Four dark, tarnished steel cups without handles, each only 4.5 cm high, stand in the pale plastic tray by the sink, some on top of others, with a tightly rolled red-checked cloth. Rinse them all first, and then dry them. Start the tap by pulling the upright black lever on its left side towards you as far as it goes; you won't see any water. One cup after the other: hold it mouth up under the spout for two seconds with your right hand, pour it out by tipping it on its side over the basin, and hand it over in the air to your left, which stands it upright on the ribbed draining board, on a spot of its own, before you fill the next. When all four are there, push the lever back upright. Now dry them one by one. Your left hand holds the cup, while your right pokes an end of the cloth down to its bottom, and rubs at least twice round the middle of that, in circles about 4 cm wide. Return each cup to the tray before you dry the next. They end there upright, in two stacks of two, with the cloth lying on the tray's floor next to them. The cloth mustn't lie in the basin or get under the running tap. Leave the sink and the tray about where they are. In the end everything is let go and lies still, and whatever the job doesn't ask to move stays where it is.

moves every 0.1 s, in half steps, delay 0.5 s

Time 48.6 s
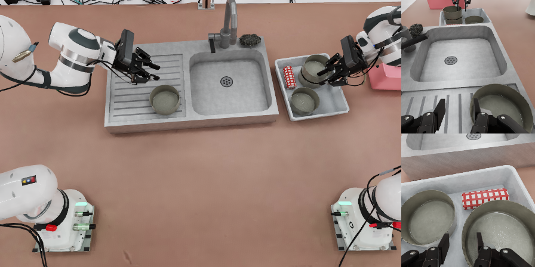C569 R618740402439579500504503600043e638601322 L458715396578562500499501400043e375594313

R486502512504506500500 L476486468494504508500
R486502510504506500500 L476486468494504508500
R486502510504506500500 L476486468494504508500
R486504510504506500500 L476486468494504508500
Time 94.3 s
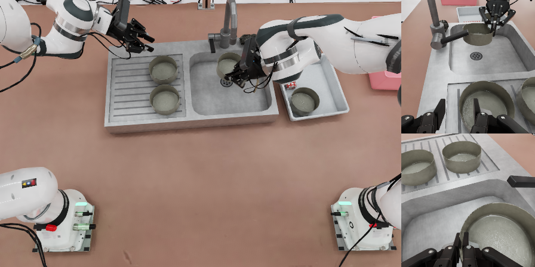C569 R522728399430569518526501597008e611604319 L452712425576565498498499400043e370606330

R502490498474510506493
R504486496462512508493
R508480494454514512493
R510478496450516514493
R514478496448518514493
R514480498446518514493
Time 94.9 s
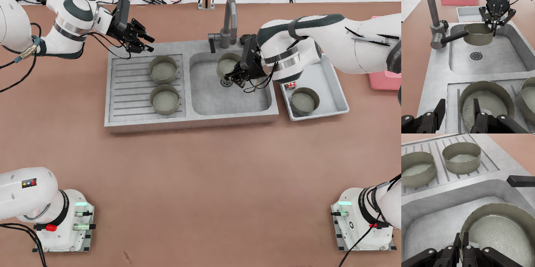C569 R522728398429569516528506596008e612604319 L452712425576565498498499400043e370606330

R514480498446516512493
R510480498446516512493
R508480502446516512493
R506480504446518512493
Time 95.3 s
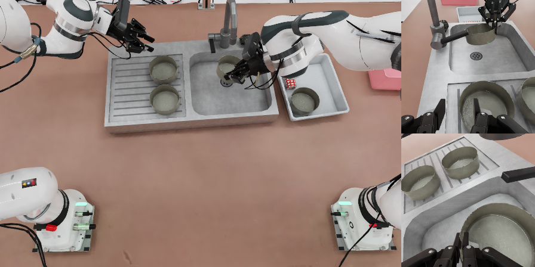C569 R522724397425566506534530589008e613603319 L452712425576565498498499400043e370606330

R506482506446518512493
R506484508446516514493
R506486508446516514493
R506488512446516514493
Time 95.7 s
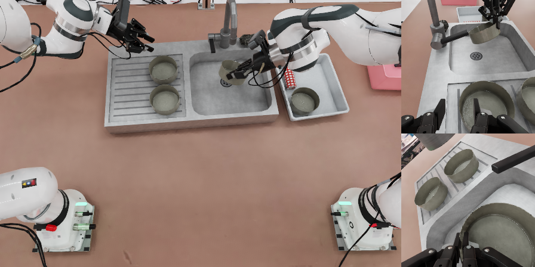C569 R523721395420560496538555574008e616603320 L452712425576565498498499400043e370606330

R504492514444518514493
R500494516444518514493
R498494518444520516493
R496494520444520516493
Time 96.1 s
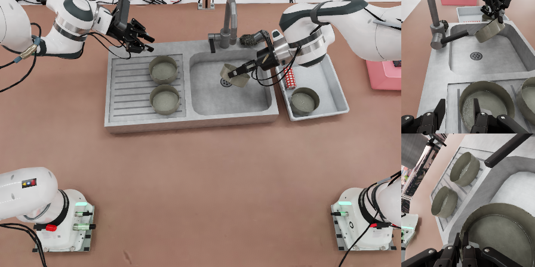C569 R524716394415551489538575553008e619603322 L452712425576565498498499400043e370606330

R496494520444520516493
R498494520442520519493
R498492518442520519493
R498492518442520519493
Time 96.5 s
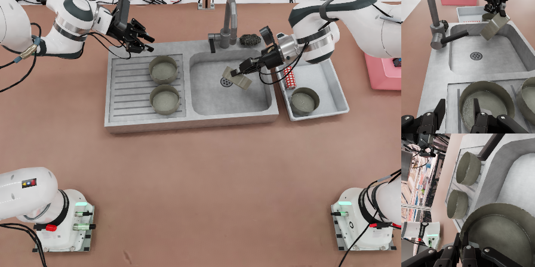C569 R526712392411542484536589528008e621604323 L452712425576565498498499400043e370606330

R500494514442520519493
R500492512442520517493
R502492508442520517493
R502492506444520516493
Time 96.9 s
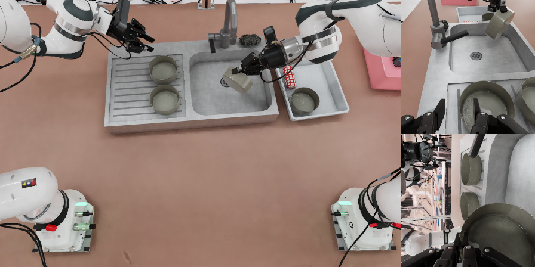C569 R526708393406528483529596497008e623605326 L452712425576565498498499400043e370606330

R502494504452516514493
R500498504462512512493
R498504502480506508493
R496508500494500504493
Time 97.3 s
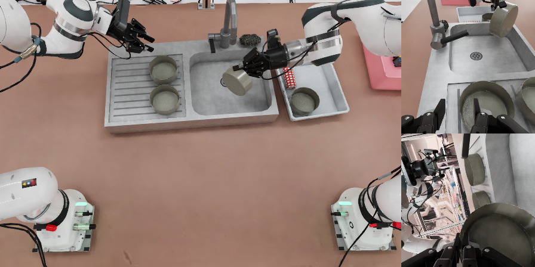C569 R527706393403518486522594473008e625606327 L452712425576565498498499400043e370606330

R494512492510492498493
R494514482524486496493
R494516472536480492493
R494516468542476488493
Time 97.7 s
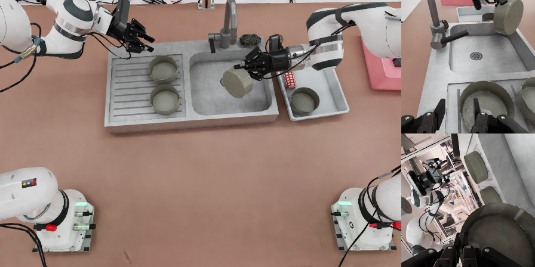C569 R528704393401511489515589456008e626606328 L452712425576565498498499400043e370606330

R494516466546474484493
R492514466550474482493
R490514466550474482493
R490516466550474482493
